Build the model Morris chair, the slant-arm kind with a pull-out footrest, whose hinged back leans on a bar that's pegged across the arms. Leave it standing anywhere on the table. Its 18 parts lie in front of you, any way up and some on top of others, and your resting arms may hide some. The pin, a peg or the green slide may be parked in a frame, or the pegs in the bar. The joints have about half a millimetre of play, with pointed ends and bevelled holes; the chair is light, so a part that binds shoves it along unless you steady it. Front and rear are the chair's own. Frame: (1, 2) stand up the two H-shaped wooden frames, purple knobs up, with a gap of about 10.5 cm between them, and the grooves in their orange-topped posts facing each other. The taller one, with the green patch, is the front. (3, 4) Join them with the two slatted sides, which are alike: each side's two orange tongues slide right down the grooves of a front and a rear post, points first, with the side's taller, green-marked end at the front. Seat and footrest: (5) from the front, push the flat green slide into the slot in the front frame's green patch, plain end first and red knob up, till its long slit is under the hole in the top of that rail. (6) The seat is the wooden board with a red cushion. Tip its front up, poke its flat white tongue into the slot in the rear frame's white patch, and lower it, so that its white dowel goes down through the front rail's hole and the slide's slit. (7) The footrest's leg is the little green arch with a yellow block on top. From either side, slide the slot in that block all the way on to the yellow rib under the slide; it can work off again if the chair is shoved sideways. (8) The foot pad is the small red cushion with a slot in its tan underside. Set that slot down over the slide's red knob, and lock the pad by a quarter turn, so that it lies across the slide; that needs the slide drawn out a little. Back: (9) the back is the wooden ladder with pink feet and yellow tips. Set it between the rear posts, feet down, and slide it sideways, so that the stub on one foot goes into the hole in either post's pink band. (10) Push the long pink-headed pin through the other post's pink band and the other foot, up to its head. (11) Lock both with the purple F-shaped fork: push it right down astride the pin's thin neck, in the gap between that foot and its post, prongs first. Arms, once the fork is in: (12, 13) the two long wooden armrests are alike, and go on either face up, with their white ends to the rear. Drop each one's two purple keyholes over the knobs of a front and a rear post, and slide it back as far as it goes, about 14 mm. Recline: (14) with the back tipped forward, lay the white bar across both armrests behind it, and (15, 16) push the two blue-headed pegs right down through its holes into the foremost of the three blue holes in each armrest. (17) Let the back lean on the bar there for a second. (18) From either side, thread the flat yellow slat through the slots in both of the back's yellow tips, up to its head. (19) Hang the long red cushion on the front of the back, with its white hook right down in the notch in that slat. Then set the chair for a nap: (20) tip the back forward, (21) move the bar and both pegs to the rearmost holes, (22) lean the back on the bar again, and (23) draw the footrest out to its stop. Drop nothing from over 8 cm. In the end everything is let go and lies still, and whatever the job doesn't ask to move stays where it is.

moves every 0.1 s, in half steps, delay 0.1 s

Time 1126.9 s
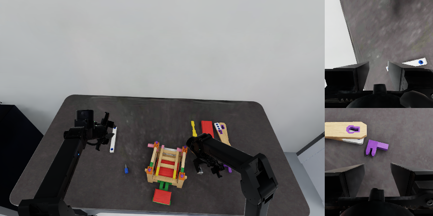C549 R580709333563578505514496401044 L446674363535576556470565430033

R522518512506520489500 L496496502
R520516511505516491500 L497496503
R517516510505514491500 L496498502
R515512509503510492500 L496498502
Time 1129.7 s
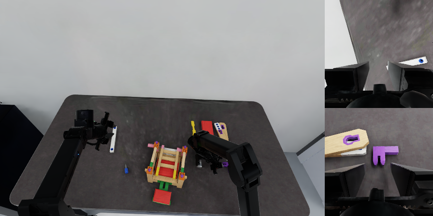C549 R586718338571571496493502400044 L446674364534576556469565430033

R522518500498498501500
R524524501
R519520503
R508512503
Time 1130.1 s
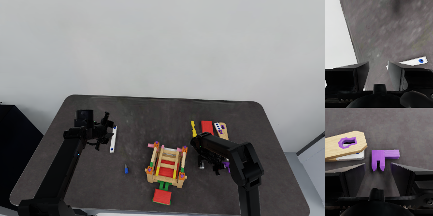C549 R590721337571570495492501400044 L446674364534576556469565430033

R502504504
R499500503501498502460
R499500503501500502460
R498500501501500502471
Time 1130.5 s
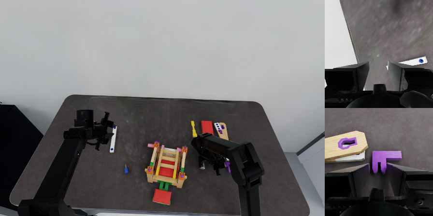C549 R591722338571570496493501400027 L446674364534576556469565430033

R498500501501500502477
R498500501501500502477
R497500499501500502477
R495476498503502503490 L519492494512510502500
R493450499506506504490 L536482487523520504500
R482446499515516511490 L547478483530526505500
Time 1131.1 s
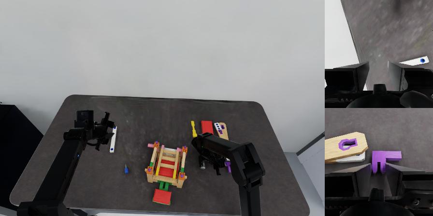C549 R590720338570571496492502400024 L447672363534573559467568435033

R473456498521524515490 L549480482531526507500
R466466497525528518490 L551480481531528507500
R466468497525528520490 L551478483531528507500
R465470499526530522490 L550478484531528507510
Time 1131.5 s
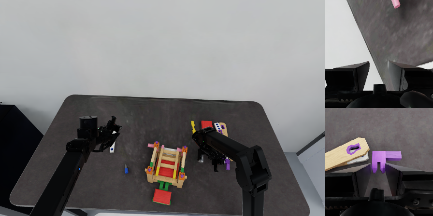C549 R585712338563577497478514404024 L456668360542563566454577456033

R466472501526530522490 L549478482531528507510
R464474502526532522490 L551478481529528508506
R464474502526532522490 L551478481531528507500
R462476503524532522490 L550478480531528507493
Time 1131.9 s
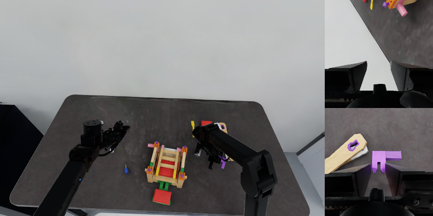C549 R579707339553585499458525413024 L465663356550552569445581480042

R462474503524532522490 L550478480531528507493
R462474503523532525490 L550478480531528507491
R461474505523532525490 L550478480531528507495
R459476506521532526490 L550478480531528507500
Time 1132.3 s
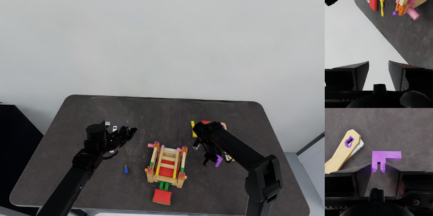C549 R573702339541591502438529427024 L474658353560540569440580505033

R460476508521532526490 L551478477531528507500
R460474508520534528490 L551478477531528507500
R459474510520534528490 L551478477531528507500
R456474509518534529490 L533488485521520504500
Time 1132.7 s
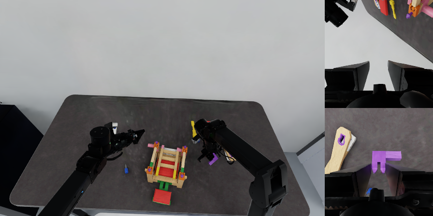C549 R566698340528596505421526444024 L483653349569530565439573531032

R456474509518532529490 L514498492509510501500
R457472511517532532490 L505504496
R457472511517532532490 L503506497
R455474512515532533490 L503506497
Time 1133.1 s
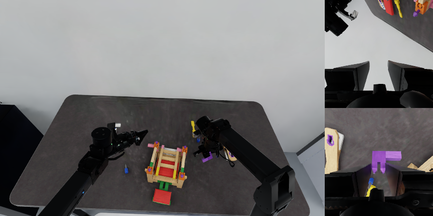C549 R559693341513599510408516464024 L486652348572526564440570539032

R455474512514532533490 L502506495
R455474512512532534490 L502506495
R454472510510532535490 L503504497
R453472511508530536490 L503504497
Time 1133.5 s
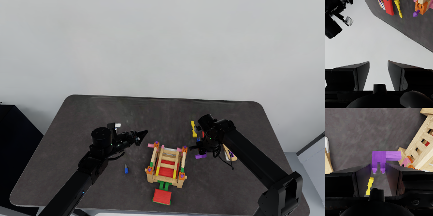C549 R552689342497599514401499484024 L486652348573526564440570539032

R453470513508530536490 L503504497
R453470513506530536490 L503504497
R451470513504528537490 L503504497
R451470512503526540490 L503504497
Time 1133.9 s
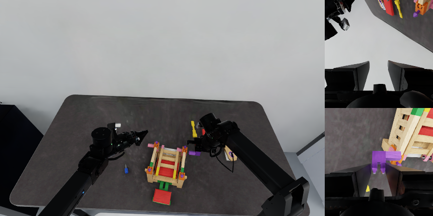C549 R545684342480596518402480503024 L486652348573526563441571539032

R451468512503526540490
R451466513501526539490
R450466514501524539490
R449468512497524540490
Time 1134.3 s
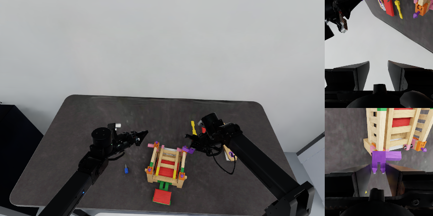C549 R538680343463591521411459520024 L486652347573526563441571539032

R449466512497522540490
R450464514495520541490
R449464512493518542490
R449464512491516542490
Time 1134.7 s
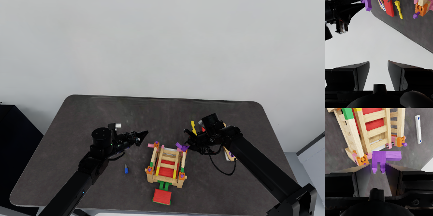C549 R530677344447582522426443536024 L486653347573526563441571539032

R448462510491516542490
R448460510490514543490
R448460510487512542490
R446462511485508543490
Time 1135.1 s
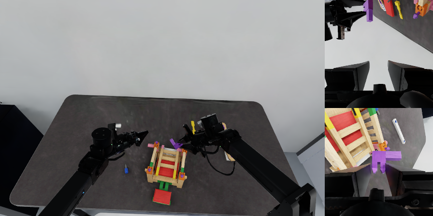C549 R522673345431569521446432550024 L486653347573526563441571539032

R445464509484506541490
R445466507482504540490
R445464507482502540490
R447466507479498539490
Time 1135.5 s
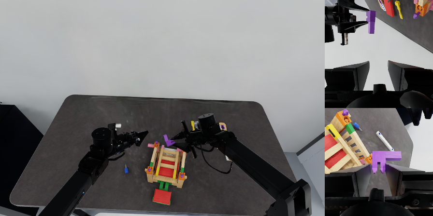C549 R513669346418555516465430562024 L486653347573526563441571539032

R447466507478496537490
R450468503479494534490
R456470503482494529490
R462474503486492525490
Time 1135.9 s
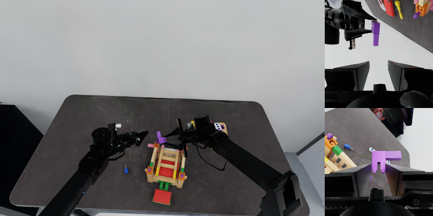C549 R504666347409540508479436574024 L486653347573526563441571539032

R477478503493494516490
R479480502497494514490
R479480502497494514490
R479484502495494515490
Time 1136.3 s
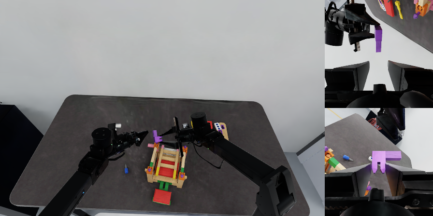C549 R500666347405532503482441579024 L486653347573526563441571539032

R478482500497494514490
R478482500497494514490
R480484499496494512490
R487484501499494509490
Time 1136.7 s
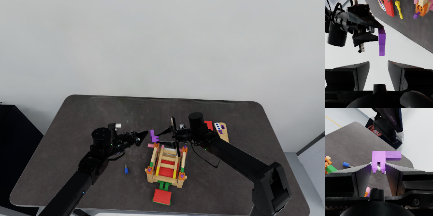C549 R497665347404527499484446582024 L486653347573526563441571539032

R492484501503496507490
R496484500505498507490
R496486500507498506490
R497488499506498504490
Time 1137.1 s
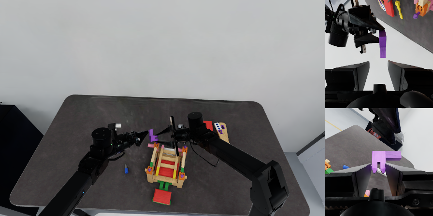C549 R496665347403525497484447583024 L486653347573526563441571539032

R497488499506498504490
R497488499506498504490
R497488499506498504490
R497488499506496504490
R497488499506496504490
R497488499506498504490
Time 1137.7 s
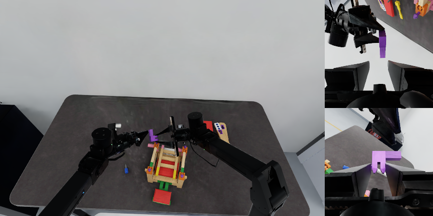C549 R496665347403524497484447583024 L486653347573526563441571539032

R497492499505498502490
R498492501
R498492501
R498492501
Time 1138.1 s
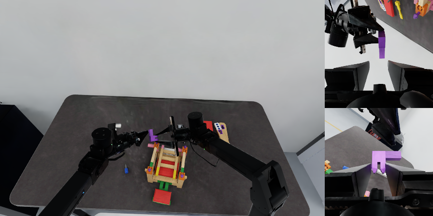C549 R496664347403524497484447583024 L486653347573526563441571539032

R497494499
R498494501
R498494501
R497494499
R497494499
R497494499
R497494499
R497494499
R498496501
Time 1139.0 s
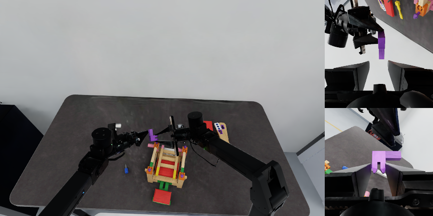C549 R495664347403524497484446582024 L486653347573526563441571539032

hold
hold
hold
L508506514497498499500
L516512528497496497500
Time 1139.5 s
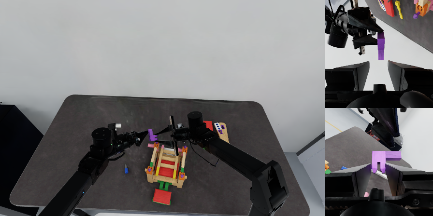C549 R495664347403524496484445582024 L486653348573527562441571539032

L519510531
L520498527
L513492516
L504492509
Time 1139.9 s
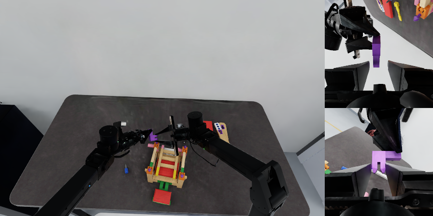C549 R495664347403523496484445582024 L490656352573528562441572536032

L500492504503498501468
L499492503503498501468
L499494503500498500482
L496496506500496500489
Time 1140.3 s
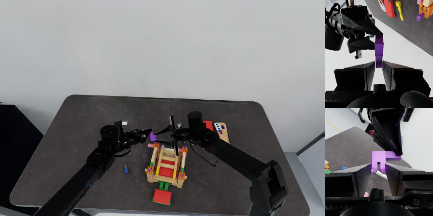C549 R495664347403523496484445582024 L491656352574527562442572537012

L496496506500498500489
L496496506500498500489
R500498500500500500518 L495496504
R500498500500500500518 L495496504
R500500500500500500514 L496496506
L497496503
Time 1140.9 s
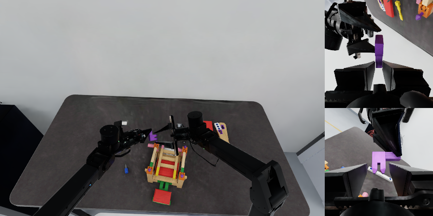C549 R495663347403523496484444582039 L490656352573527563442572537012

L497496503
L497496503
L497494503
R527498498 L497494503
R553494498 L499496503
R573492505508512493500 L510512509497498510490
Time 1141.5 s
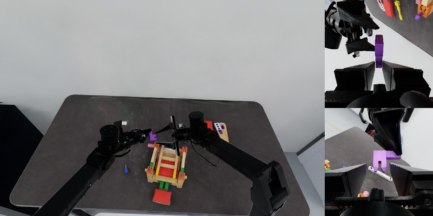C549 R498663347403523497484445582040 L490656352573527563441572537012

R574492506515520485500 L521526513494500518490
R548496506512518487500 L515524511495502515490
R551506509513518484500 L510522509491500521490
R565514510513522479500 L510516509490502528490
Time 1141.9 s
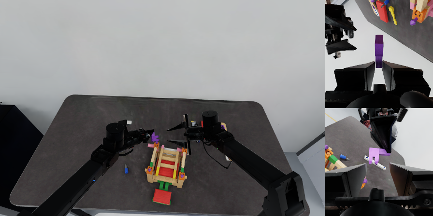C549 R510661349405529508488439578040 L493660354571536561436569534012

R554508510513518484500 L507514506490502523490
R554508510512518482500 L506524504489500526490
R565514510512520478500 L510526509486500529490
R556510510511516480500 L507520508490500523490
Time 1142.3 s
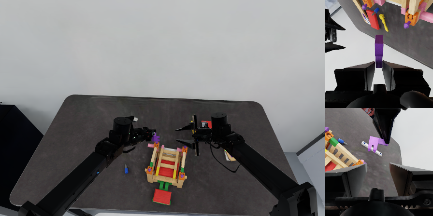C549 R521662351410538522490434574040 L496663356564551557426560530012

R557512507511516478500 L505524507489500526490
R566518508511518474500 L507526508486500529490
R558514509508516477500 L507522506488500524490
R559516508507514475500 L505526507489500526490
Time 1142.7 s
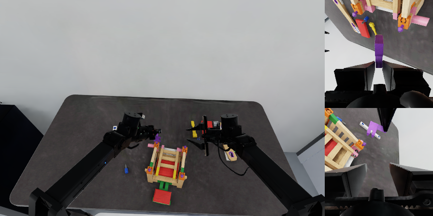C549 R533663352418547534489430570040 L498666358555565553417550525012

R568518509510514472500 L508528510486500529490
R559512508510512477500 L507524508488500524490
R559514506506510474500 L504526505489500526490
R568518507507512469500 L506526508486500529490
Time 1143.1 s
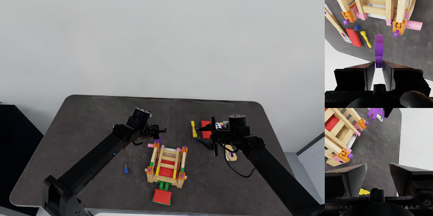C549 R544666354429556542484428568040 L501671359545576547411539522012

R563516507506512474500 L505522507488500524490
R563518507504510472500 L502526504487500527490
R568520507502510469500 L505526507486500529490
R563518507503510471500 L504524505487500527490
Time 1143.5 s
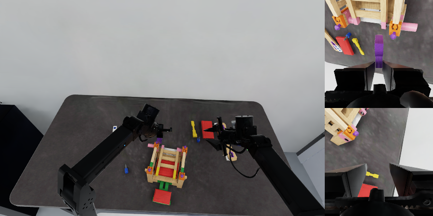C549 R555669356441565548476429566040 L503674362532585541406526520012

R554522504501506476500 L498524501488498522490
R547520504500504478500 L499518503490500519490
R543518504500504478500 L501516502492500518490
R536516503499504483500 L498516501493500516490
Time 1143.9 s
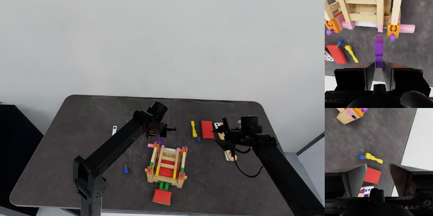C549 R565672357453572551469432567040 L505678363521591535403515518012

R529512501498504486500 L497512499493500514490
R524510501499504487500 L498510501494500511490
R517508499501502491500 L497508499497500508490
R513504499500502494500 L498512501495500513490
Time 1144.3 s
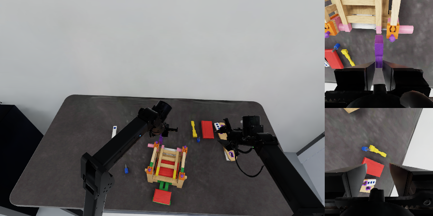C549 R569674357459575552465434567040 L505680363515593532402510518012

R508502499 L502514504492498518490
R506502500 L500520500489500522490
R504502500 L497520499488500522490
R504502500 L493514499492498516490
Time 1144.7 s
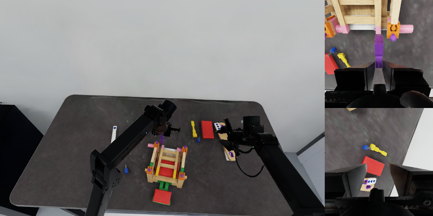C549 R570674357459575552464435567040 L507681365507595529402502518012

R506502498 L491510495496498510490
R506502498 L493504494498500505490
R504502498 L497504497
R504502498 L495504498
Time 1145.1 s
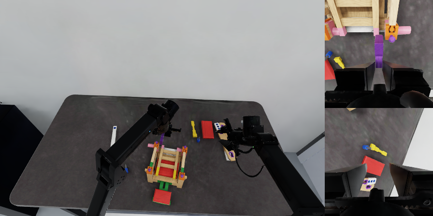C549 R570674357459575552464435567040 L507683365503596526402498519012

R504502498 L497504497
R504502498 L497502499
R504502498 L497502499
R504500498 L497502497
L497504497
L497504497
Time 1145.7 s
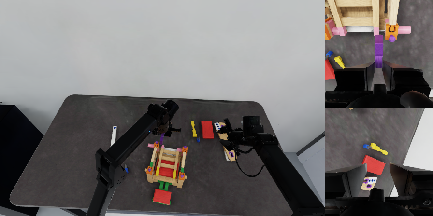C549 R570675357460576552464435567040 L507682365503596527402498519012

L495504498
L495504498
L497504497
L497504497
L497504497
L497504497
L497504497
L496504500
L498504501
hold
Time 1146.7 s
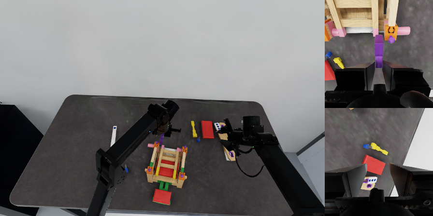C549 R570674357461576552464436567040 L507683364502597526402497519012

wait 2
L497506503500498500490
L495512504500496500490
L496512506
L496510506
L497512503
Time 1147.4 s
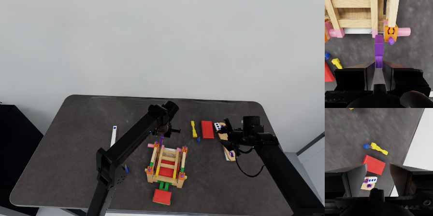C549 R570674357461576552464436567040 L506685365502597526402497518012

L496514502
L497510503
L497510503
L499510503
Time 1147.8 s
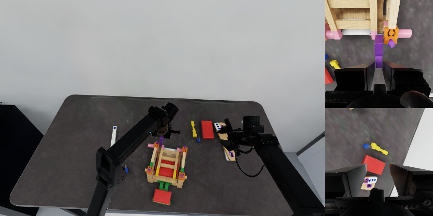C549 R570674357461576552464436567040 L506688365501597526402497518012

L499512503
L498512501
L496510502
L499510503
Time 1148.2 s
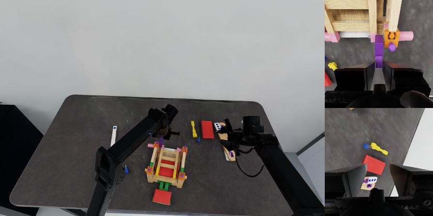C549 R570674357461576552464436567040 L506690365501597525402497517012

L499510503502502499490
L499510503
L501512502
L501512502
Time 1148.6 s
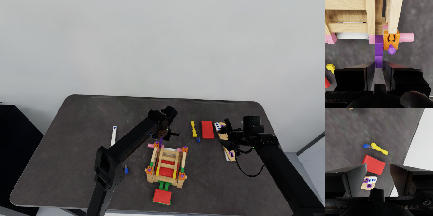C549 R570674357461576552464436567040 L505693365501597526402496517012

L500510500
L501510502
L502512504
L502510504
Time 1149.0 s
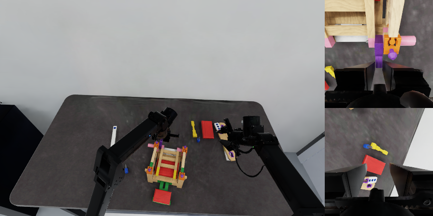C549 R570674357461576552464436567040 L505696365501597526402496517012

L502510504
L502514504
L502518504
L502524504
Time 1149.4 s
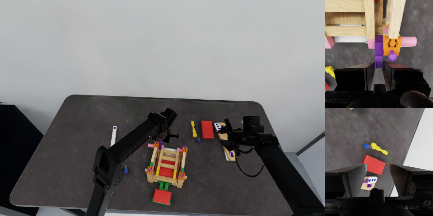C549 R570674357461576552464436567040 L505696365502596526402497517012

L500500500
L500500500
hold
hold
